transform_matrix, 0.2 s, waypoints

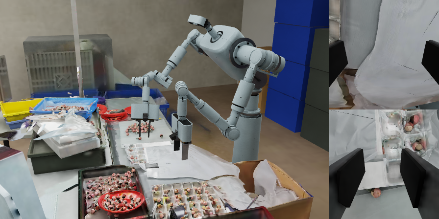R 540 78 97, 18 39 -90, 96 -26 8, 42. L 456 407 134, 1 -1 -100, 1 -100 1, 88. Camera 999 1680 857, -32 -88 -34, -94 34 0
right matrix: 0.199 0.963 0.181 0.540 0.884 -0.256 0.390 0.078 0.422 0.083 -0.903 0.097; gripper: 0.042
left matrix: 1.000 0.010 0.011 0.456 0.010 -1.000 -0.011 0.407 0.011 0.011 -1.000 0.134; gripper: 0.088

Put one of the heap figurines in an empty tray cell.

right matrix: 0.188 0.968 0.166 0.530 0.928 -0.231 0.293 0.063 0.322 0.099 -0.942 0.093
left matrix: 1.000 0.011 0.012 0.456 0.011 -1.000 -0.011 0.408 0.012 0.011 -1.000 0.135
